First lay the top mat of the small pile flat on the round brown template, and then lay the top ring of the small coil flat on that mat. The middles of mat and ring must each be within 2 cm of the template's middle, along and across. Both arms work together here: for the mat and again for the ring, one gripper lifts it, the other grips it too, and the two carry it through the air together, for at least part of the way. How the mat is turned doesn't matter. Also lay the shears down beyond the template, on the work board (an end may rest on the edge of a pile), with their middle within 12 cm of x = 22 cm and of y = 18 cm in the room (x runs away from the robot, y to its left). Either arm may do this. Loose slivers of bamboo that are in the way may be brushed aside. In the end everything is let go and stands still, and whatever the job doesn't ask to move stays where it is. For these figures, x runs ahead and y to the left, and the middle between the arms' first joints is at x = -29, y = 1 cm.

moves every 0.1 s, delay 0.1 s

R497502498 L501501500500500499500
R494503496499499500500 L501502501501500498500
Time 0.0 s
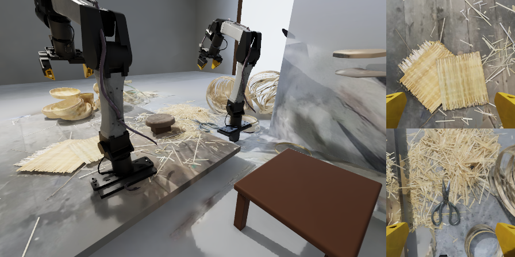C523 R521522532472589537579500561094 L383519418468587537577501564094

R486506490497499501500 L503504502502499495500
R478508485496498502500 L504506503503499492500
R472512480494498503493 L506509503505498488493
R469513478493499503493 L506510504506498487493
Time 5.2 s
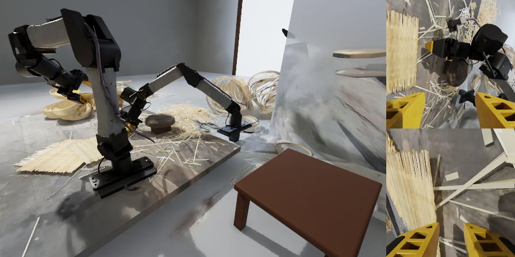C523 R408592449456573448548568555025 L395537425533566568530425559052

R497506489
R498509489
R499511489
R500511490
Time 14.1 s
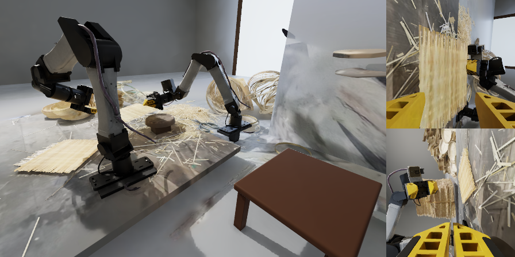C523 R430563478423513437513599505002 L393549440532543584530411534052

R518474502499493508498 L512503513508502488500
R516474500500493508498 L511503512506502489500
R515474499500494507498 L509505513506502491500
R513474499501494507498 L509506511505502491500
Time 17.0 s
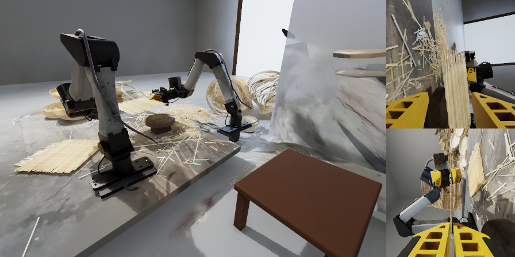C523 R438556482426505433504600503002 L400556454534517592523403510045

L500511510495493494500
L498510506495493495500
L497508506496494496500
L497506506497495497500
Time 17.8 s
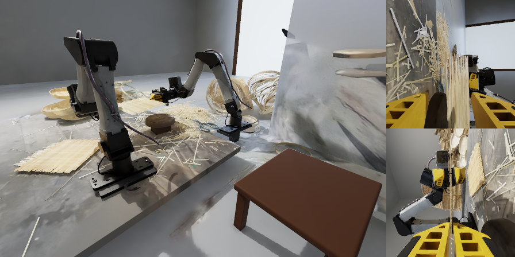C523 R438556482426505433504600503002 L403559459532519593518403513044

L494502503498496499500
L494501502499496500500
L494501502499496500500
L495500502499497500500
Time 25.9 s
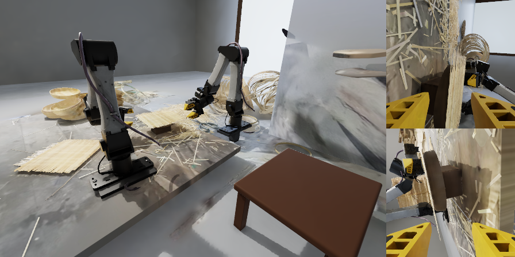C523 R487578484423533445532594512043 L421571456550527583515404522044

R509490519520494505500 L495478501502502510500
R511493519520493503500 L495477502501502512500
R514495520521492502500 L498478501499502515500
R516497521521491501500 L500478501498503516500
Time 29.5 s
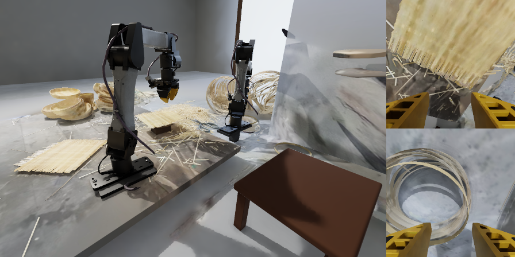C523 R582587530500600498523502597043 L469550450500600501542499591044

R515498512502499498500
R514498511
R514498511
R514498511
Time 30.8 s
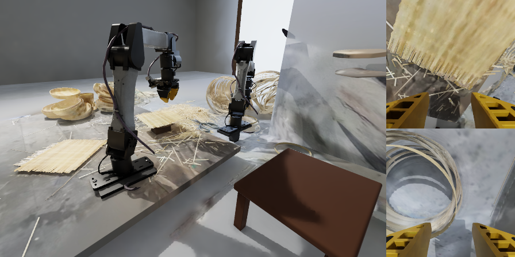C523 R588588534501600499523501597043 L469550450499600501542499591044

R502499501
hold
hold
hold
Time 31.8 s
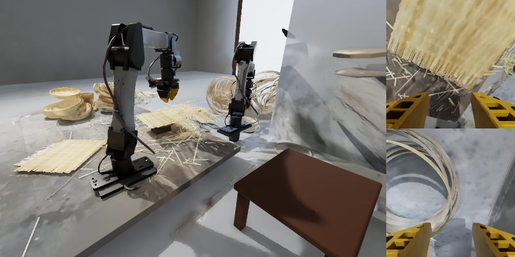C523 R589591536502600500522500597043 L469550450499600501542499591044

R492523486495500502500
R494521490497500502500
R494520491497500502500
R493517489497500502500
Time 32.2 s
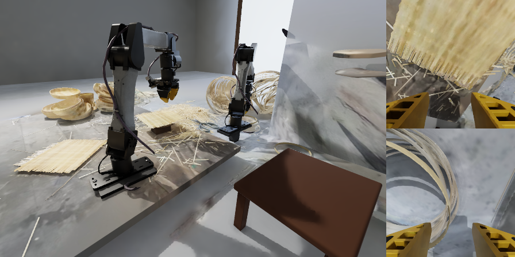C523 R589596536502600499522500597043 L469550450499600501542499591044

R494514490497500502500
R495513492498500501500
R495514493
R495512492498500501500
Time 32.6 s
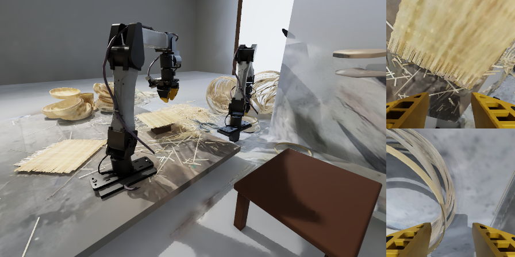C523 R590599537502600501522499597043 L469550450499600501542499591044

R495510491
R494508490
R494508490
R494507490
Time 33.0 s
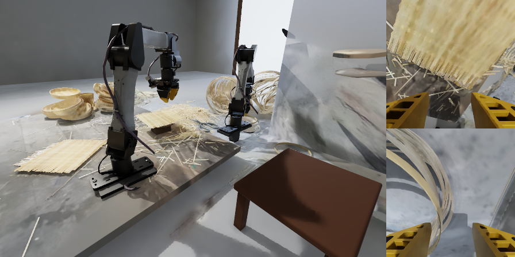C523 R590600538503600501522498597043 L469550450499600501542499591044

R494507490
R494507490
R494507490
R494506491
R496504494
R498502497
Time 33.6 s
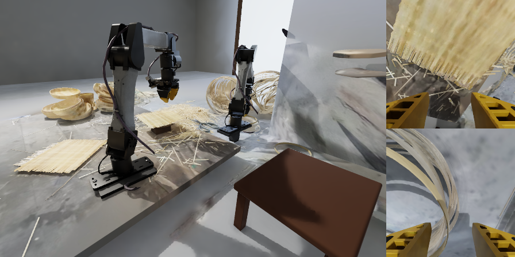C523 R589601536502600499522500597043 L469550450499600501542499591044

R499501499
hold
hold
hold
R500500500501500500460
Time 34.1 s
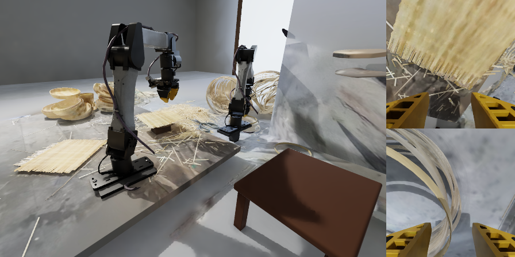C523 R589601536501600499522501597043 L469550450499600501542499591044

R500500500501500500460
R499499500501500500472
R499499500501500500472
R499499500501500500472
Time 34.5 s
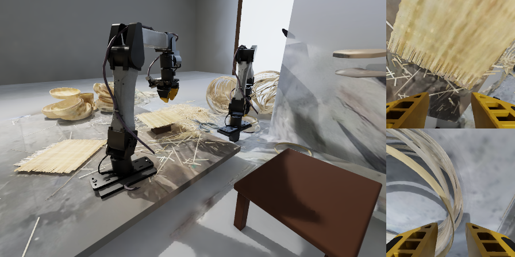C523 R589601536501600499522501597029 L469550450499600501542499591044

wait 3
R499497500
R499495500
R500491503
R500487507
R500479512
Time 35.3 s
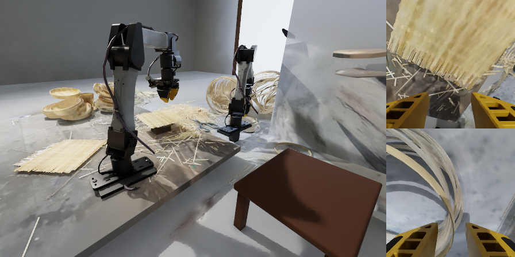C523 R589601535501600499522501597029 L469550450499600501542499591044

R502471518
R503461525505501498490
R502456525506500497490
R494455519506501497490
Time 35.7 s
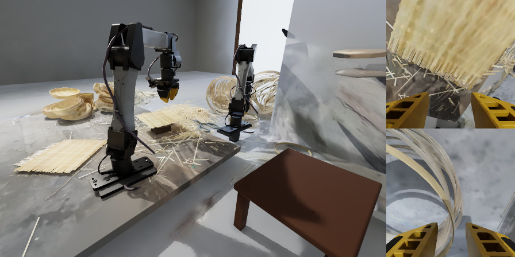C523 R588596535499600494523506597029 L469550450499600501542499591044

R488456514507501497490
R478461509507502497490
R472466506506503498490
R466471501505504498490
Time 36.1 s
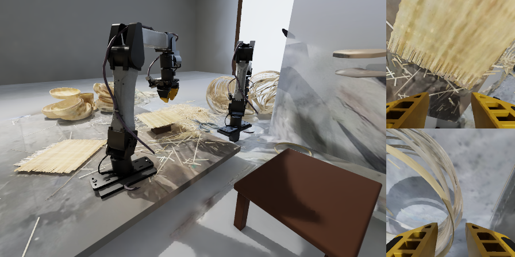C523 R583587536501600496522503597029 L469550450499600501542499591044

R463476495503505499490
R461479491502505500490
R461481490502506500490
R460483487501506501500
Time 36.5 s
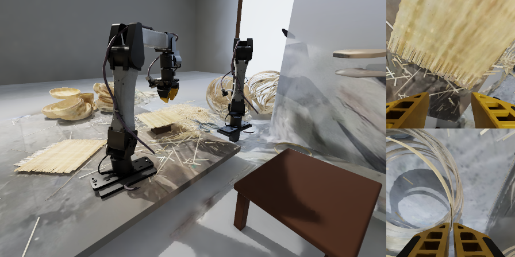C523 R571580534502600499522501597001 L469550450499600501542499591044

R460482489502506500500
R460481489502507500500
R500500500500500500500
R500500500
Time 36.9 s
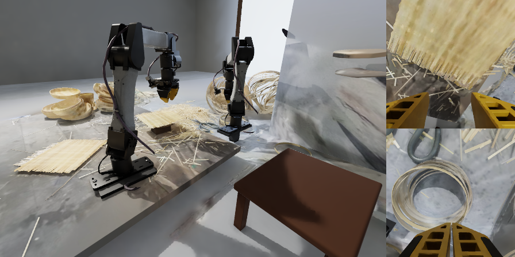C523 R558576530502600499524500597000 L469550450499600501542499591044

R502501499
R495498499
R497498501
R497498501
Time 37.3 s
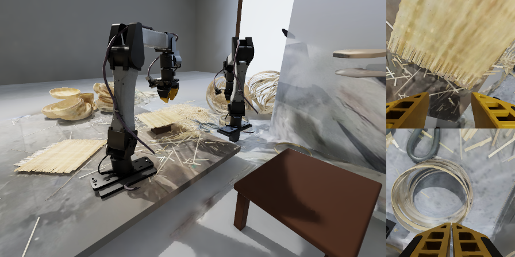C523 R560577530502600499525501597000 L469550450499600501542499591044

R497498500
R499500500499499500514
R501502500499500500507
R506508500498501500511
R510513500497501500507
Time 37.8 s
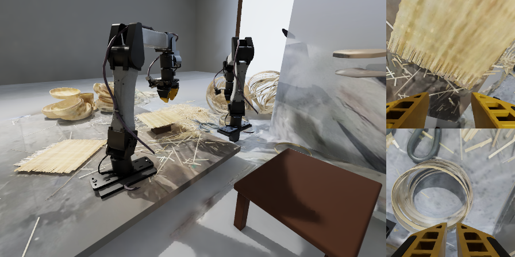C523 R559577530502600499524501597009 L469550450499600501542499591044

R513518502497500500518
R516519506498500500513
R516520508499499500519
R517520508499499500513
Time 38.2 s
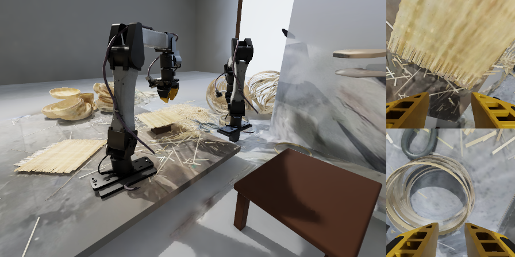C523 R562582531502600497525503597030 L469550450499600501542499591044

R516521506499498500516
R515522505499498500511
R511527499497497501509
R508530495496497501500
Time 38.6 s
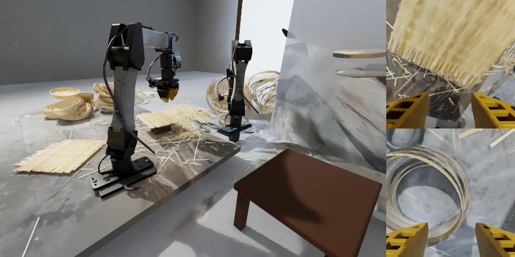C523 R566589533502600497524502597051 L469550450499600501542499591044

R506522494496497501500
R504519497
R504518501501499500500
R504518500
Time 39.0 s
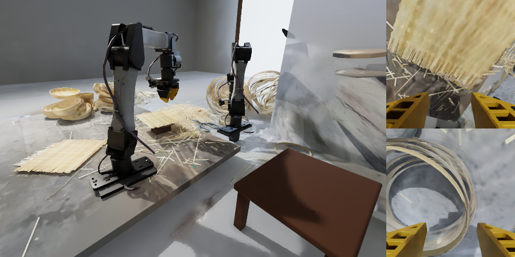C523 R567597532501600495521505598053 L469550450499600501542499591044

R504516500
R504514503500500500500
R505512504
R504511502
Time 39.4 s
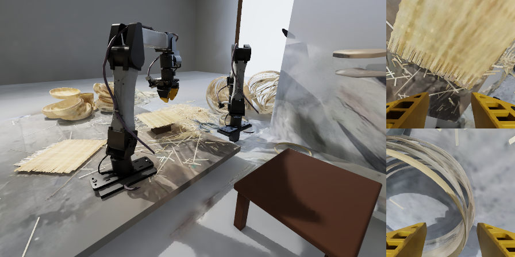C523 R567601534501600497521503598053 L469550450499600501542499591044

R504512501499501500500
R505513501500501500500
R505513499
R504512495497501500500
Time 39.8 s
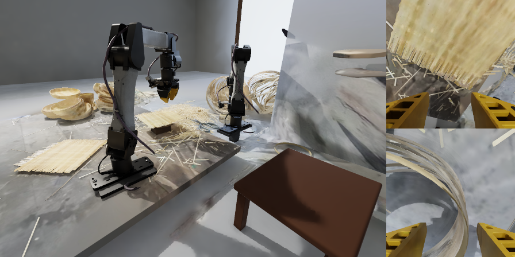C523 R568602537502600502520497598053 L469550450499600501542499591044

R504511494496501500500
R504511493496501500500
R504510492496501500500
R504510491495501500500
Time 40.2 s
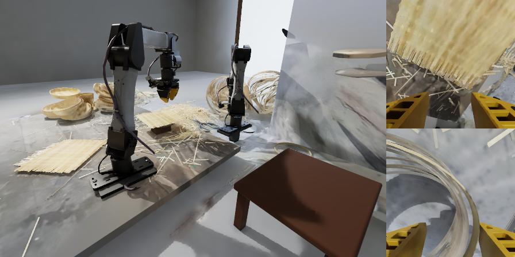C523 R568602539502600504520496598054 L469550450499600501542499591044

R504510490495501500500
R504510490495501500500
R504510490495501500500
R504509491495501500500
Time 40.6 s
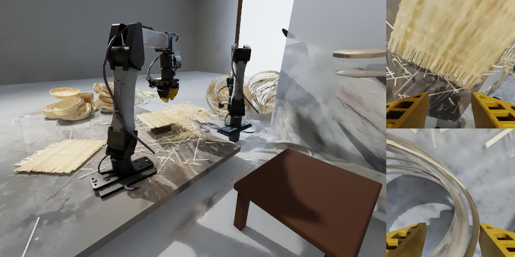C523 R568602539502600505520495598054 L469550450499600501542499591044

R504508490495501500500
R504508490495501500500
R503508490495501500500
R504508490495501500500
R504508490495501500500
R503508490495501500500
R503508489495502500500
R503507488495502500500
R502506487495502500500
R502504485495502500500
R501503483495501500500
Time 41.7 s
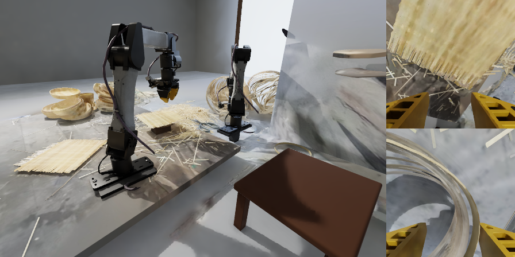C523 R568603539502600505520495598054 L469550450499600501542499591044

R500502482495501500500
R500500482495501500500
R499499482495502500500
R499495484496502500500
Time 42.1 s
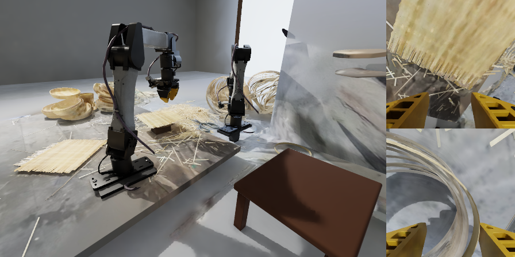C523 R568602537502600504520496598054 L469550450499600501542499591044

R499492488497501500500
R500490493
R500489499
R501489501
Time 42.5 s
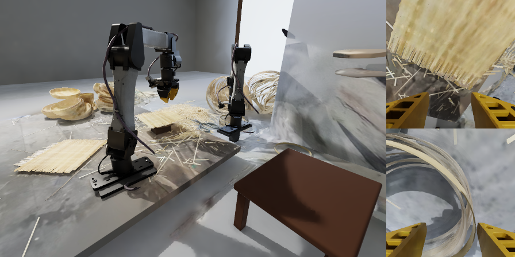C523 R568601533502600498520501598054 L469550450499600501542499591044

R501490505503502500500
R501490507504501500500
R501490507504501500500
R501490507504501500500
R501490507504501500500
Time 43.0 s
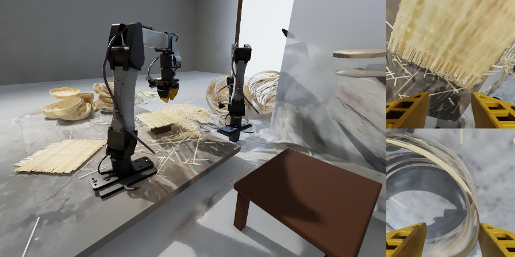C523 R567601532502600497520503598054 L469550450499600501542499591044

R501491507504501500500
R501493506503501500500
R501496505
R501497505
